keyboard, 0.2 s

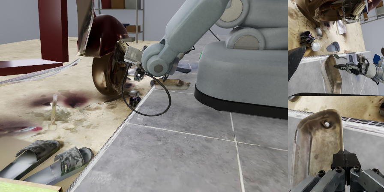R 121 378 1135, -45 76 -47, -9 48 87, 2. L -20 216 869, -20 28 94, 30 -89 34, 100. Camera 578, 0 39 92, 100 -1 0

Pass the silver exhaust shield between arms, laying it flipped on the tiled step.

R> f6 x2
